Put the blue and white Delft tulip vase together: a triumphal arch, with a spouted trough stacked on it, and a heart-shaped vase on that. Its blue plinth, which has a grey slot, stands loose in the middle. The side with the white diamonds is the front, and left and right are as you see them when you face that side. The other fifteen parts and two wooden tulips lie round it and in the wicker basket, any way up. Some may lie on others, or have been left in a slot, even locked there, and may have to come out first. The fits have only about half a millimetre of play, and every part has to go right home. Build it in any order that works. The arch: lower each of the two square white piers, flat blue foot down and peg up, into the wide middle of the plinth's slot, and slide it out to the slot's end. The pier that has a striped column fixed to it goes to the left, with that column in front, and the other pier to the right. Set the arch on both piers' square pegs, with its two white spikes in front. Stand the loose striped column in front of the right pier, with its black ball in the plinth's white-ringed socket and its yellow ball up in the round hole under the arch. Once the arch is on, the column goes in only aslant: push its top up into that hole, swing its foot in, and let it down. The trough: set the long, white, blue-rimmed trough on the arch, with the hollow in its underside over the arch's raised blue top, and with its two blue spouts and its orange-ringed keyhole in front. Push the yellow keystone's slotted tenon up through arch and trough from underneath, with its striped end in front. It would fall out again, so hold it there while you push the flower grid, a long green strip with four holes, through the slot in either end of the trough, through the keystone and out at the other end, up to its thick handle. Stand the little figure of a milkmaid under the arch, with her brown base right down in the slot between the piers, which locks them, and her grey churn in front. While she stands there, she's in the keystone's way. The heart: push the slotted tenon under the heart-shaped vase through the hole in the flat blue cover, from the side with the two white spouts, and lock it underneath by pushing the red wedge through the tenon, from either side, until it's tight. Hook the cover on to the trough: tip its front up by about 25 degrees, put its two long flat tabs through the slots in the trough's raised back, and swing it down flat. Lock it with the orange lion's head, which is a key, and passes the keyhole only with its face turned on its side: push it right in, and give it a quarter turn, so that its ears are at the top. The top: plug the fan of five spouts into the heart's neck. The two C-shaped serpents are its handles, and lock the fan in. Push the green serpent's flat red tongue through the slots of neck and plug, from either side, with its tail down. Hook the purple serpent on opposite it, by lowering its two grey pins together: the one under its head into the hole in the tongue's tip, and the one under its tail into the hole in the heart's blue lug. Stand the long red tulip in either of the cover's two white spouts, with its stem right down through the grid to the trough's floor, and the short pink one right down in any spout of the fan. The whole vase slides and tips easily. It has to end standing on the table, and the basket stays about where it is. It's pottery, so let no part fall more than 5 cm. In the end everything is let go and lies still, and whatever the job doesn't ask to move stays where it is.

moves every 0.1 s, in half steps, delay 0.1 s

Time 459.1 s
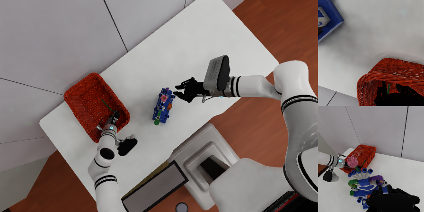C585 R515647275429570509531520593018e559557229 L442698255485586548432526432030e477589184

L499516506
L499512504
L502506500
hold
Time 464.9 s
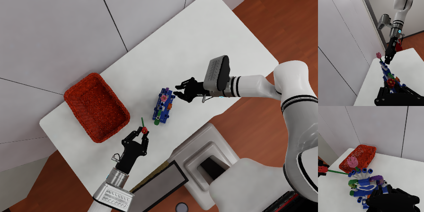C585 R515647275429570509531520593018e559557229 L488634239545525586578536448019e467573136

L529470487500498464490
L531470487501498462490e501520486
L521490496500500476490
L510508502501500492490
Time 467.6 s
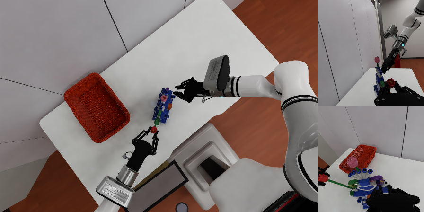C585 R515647275429570509531520593018e559557229 L496636240549511587586510450019e467584137

hold
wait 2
L499504504
L501510504
L503514507
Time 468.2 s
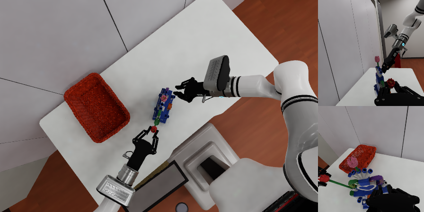C585 R515647275429570509531520593018e559557229 L496636240548511587586510451019e467585138

L503518509
L504522511
L506526511
L506526513
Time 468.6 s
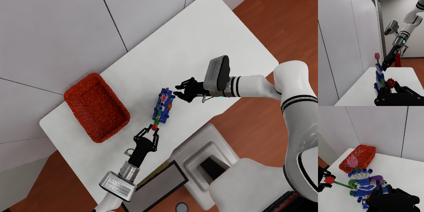C585 R515647275429570509531520593018e559557229 L496640242548511587586510451019e467588140

L504524511
L503516509
L503512507
L503512507
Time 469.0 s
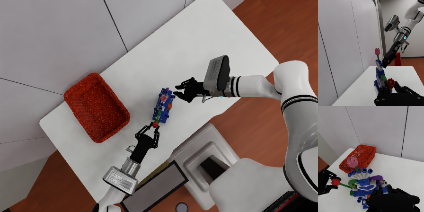C585 R515647275429570509531520593018e559557229 L497645244548511587586509451019e467593142

L505512507
L503512507
L503512507
L503510507
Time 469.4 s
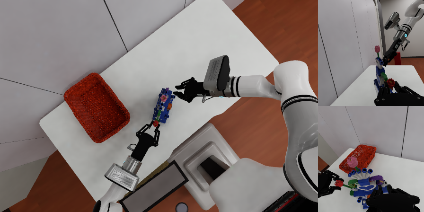C585 R515647275429570509531520593018e559557229 L497647245548511587586509451019e468595143

L503506505
hold
hold
hold
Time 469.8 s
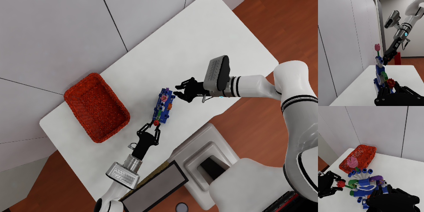C585 R515647275429570509531520593018e559557229 L497648246548511587586509451019e468596144

hold
L500502502
L500504502
hold
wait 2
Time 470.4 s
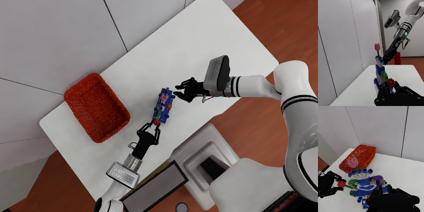C585 R515647275429570509531520593018e559557229 L497649246549511587586510450019e468597144

hold
L502504500
L502506502
L500504502
L500504500
L500504500
L500504500
L500506500
L500506500
L500504500
L500504500
L500504500
L498504500
L498506500
L500504500
L500504500
L498504500
L498506500
L500506498
L498502498
L498500498
hold
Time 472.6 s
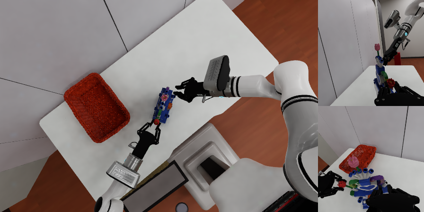C585 R515647275429570509531520593018e559557229 L498649246549511587586510450019e468597145

hold
hold
hold
L498500498500500502519
L498500498500500502519
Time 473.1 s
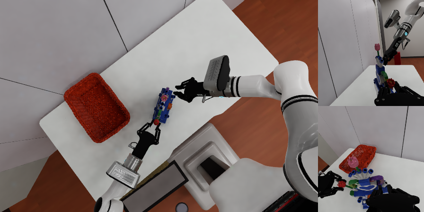C585 R515647275429570509531520593018e559557229 L498649246549511587586510450021e468597144

L500500500500500500513
hold
hold
hold
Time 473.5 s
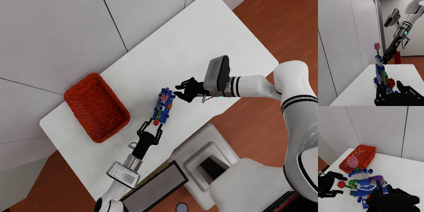C585 R515647275429570509531520593018e559557229 L497649246548512587586510450036e468596144

hold
L494496489
L486494477
L481498470
L484498475
L487498479
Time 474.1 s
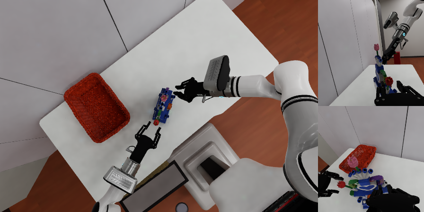C585 R515647275429570509531520593018e559557229 L496648242549511587586510450036e468595142

L489498484
L489500484
L491498484
L491498484
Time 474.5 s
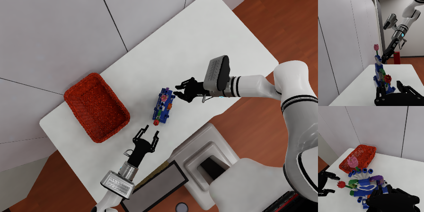C585 R515647275429570509531520593018e559557229 L494648239549511587586510450036e468595141

L490498486
L494500491
L497502495
hold
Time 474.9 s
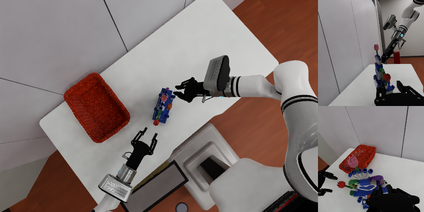C585 R515647275429570509531520593018e559557229 L493648237549511587586510450036e468594140

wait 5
R502504498489510504500
R505506497479522506500
R507508497473528505500
R504506499472526507500
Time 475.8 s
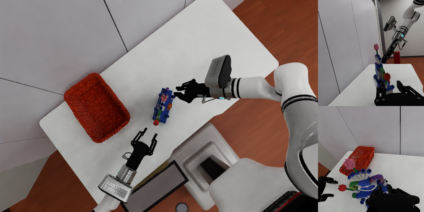C585 R515648274428569509540531586018e559556230 L492648237549511587586510450036e468594140

R506506499474526508500
R508506499475528506500
R507506497475526506500
R506506499474526508500
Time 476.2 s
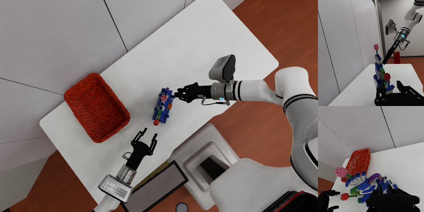C585 R516649273426567510553549569018e560555233 L492648237549511587586510450036e468594139

R506508499472528507500e502504513
R506508499472528507500e501504508
R505508495475524506500
R507508495475526506500
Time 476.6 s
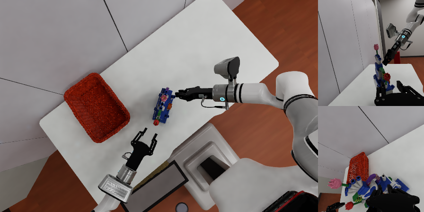C585 R517650272425565511562564546018e561555236 L492648237549511587586510450036e468594139

R506506499474526508500
R509508497472526507500
R508506499473528505500
R506506499475528506500
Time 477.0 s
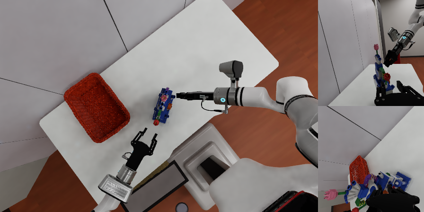C585 R519652271424564513565573520018e563555240 L492648237549511587586510450036e468594139

R504506499474526508500
R507508497472526507500
R508508499473528505500e502504511
R508508499473526505500e501506508
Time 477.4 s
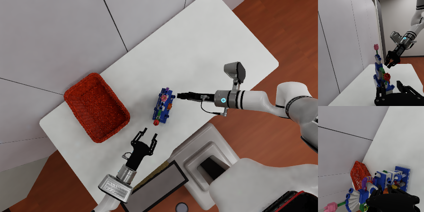C585 R519653271424563515562578491018e564554243 L492648237549511587586510450036e468594139

R507510495474524508500
R507510495474526508500
R506508499472526507500
R506506499472524509500
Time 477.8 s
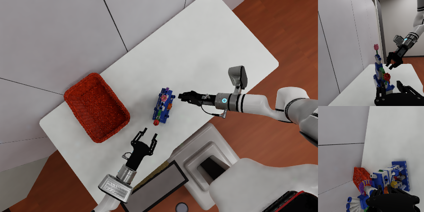C585 R521655270423562517554576465018e565555246 L492648237549511587586510450036e468594139

R508506499472524509500
R508508499472524509500
R506506499472524509500
R507508497472526509500
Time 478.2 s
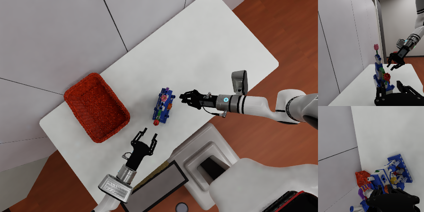C585 R522656269422560517541569441018e568557252 L492648237549511587586510450036e468594139

R506506499472524509500
R509508497472524509500
R508506499472524509500e509518518
R507508497472524509500e507520518
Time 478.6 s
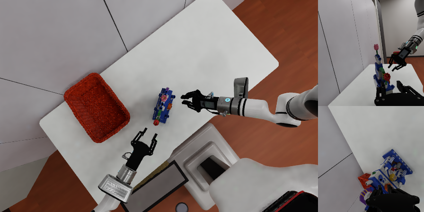C585 R523658268421559519523557421018e571560258 L492648237549511587586510450036e468594139

R507510495474524510500
R509510496472524509500
R509510497472524509500
R506506499472524511500
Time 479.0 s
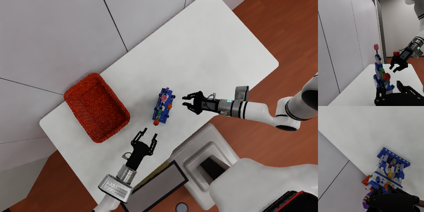C585 R524659267420557521505540409018e574564262 L492648237549511587586510450036e468594139

R509508497472524509500
R509508497472524509500
R507508497472524509500
R508508499472524509500e512520512
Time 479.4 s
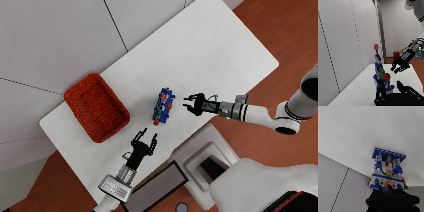C585 R525661266420556523486519403018e577568267 L492648237549511587586510450036e468594139

R508508499472524509500
R507510495472522509500
R507510495470522511500
R507508497472522511500
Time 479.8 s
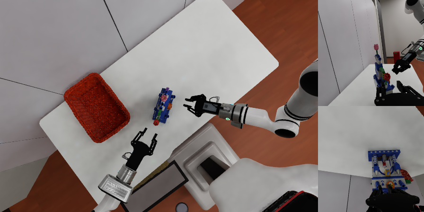C585 R526662265420555524469497405018e580572270 L492648237549511587586510450036e468594139

R504504501485514505500
R502502500496504501500
hold
hold
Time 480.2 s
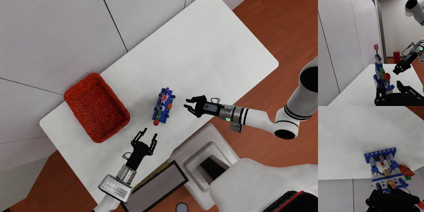C585 R527663265420554525462486409018e583575272 L492648237549511587586510450036e468594139

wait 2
R504502501487510506500
R504506499476518510500
R507508497472520511500
R507506497471522513500
R506506499471522513500
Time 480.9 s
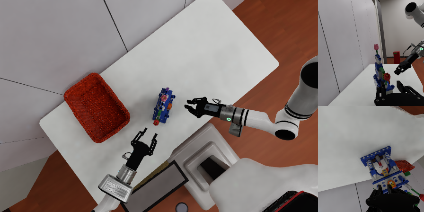C585 R528664264419553526453468418018e587579274 L492648237549511587586510450036e468594139

R505508495471520513500
R505510495471520513500
R507510495471520513500
R507510493472520511500e516526503
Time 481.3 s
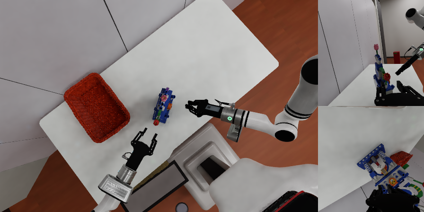C585 R529666264418550527445446436018e593585277 L492648237549511587586510450036e468594139

R505508493472520511500e514526501
R503508492471520513500
R505510493469520513500
R505510493469520513500
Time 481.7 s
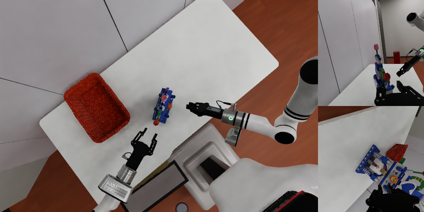C585 R530667263418549529443427462018e599591277 L492648237549511587586510450036e468594139

R505508493471520513500
R505508493472520511500
R505508493472520511500
R505510493471520513500
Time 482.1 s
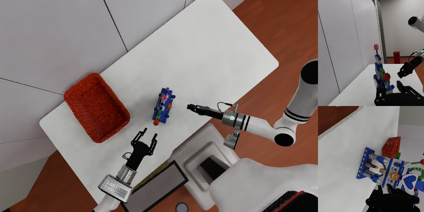C585 R531669262418548531446418484018e603596277 L492648237549511587586510450036e468594139

R505510493469520513500
R505508493469520513500e515522495
R505508493471518513500e514522492
R505508493471518513500
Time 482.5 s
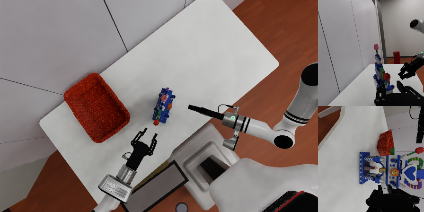C585 R533670261418547533455412514018e609602276 L492648237549511587586510450036e468594139

R505510493471518515500
R504510491471518515500
R506510491471516513500
R503508492471516515500
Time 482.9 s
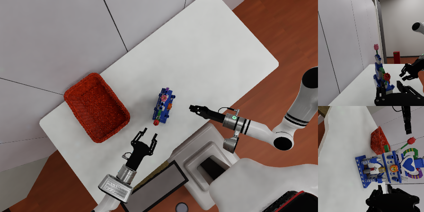C585 R534672260418545534467413536018e613606275 L492648237549511587586510450036e468594139

R505508495471516515500
R505508493469516515500
R505508493471518515500
R505508495471518515500
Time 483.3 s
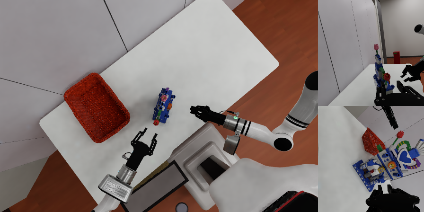C585 R535673259417543535483421558018e619610273 L492648237549511587586510450036e468594139

R505508493469516517500e512516488
R505508495471516515500e512516488
R503508492473516515500
R504508491471516515500
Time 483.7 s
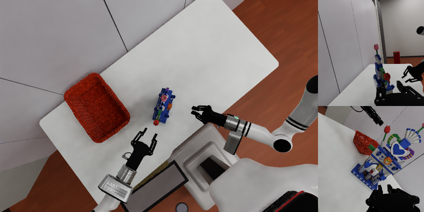C585 R536675259416541536501435576018e623613271 L492648237549511587586510450036e468594139

R505508493471516515500
R503506494471518515500
R503508492471518515500
R504508491471516517500
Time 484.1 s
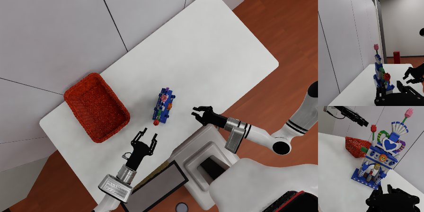C585 R537676258417540538518454587018e627617267 L492648237549511587586510450036e468594139

R505508493471516515500
R503508492471516515500
R503508492471516515500
R503508492471516515500
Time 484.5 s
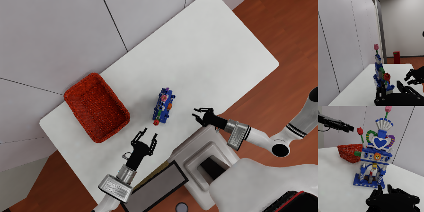C585 R538678257417539540535480592018e631621263 L492648237549511587586510450036e468594139

R503506492469518517500
R501504494482510509500e497506493
Re491500503
hold
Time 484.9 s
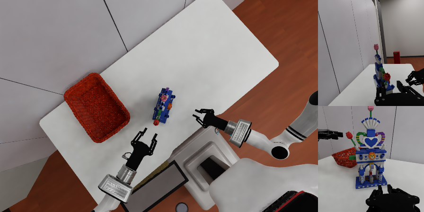C585 R539679256418538542543496590018e632622261 L492648237549511587586510450036e468594139

hold
hold
hold
hold
hold
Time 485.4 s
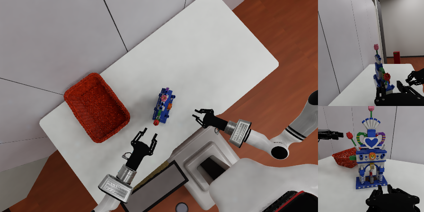C585 R539679256417538541543496590018e632622261 L492648237549511587586510450036e468594139

hold
hold
hold
hold
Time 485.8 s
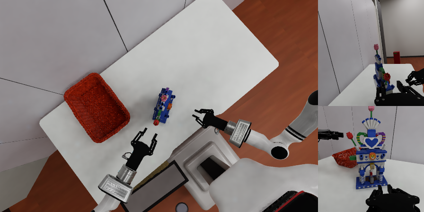C585 R539679256417538541543496590018e632622261 L492648237549511587586510450036e468594139

hold
hold
hold
hold
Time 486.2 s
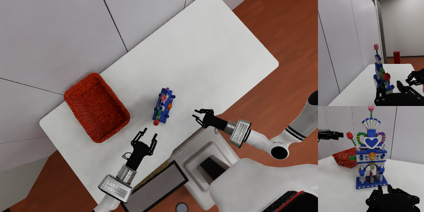C585 R539679256417538541543496590018e632622261 L492648237549511587586510450036e468594139

done
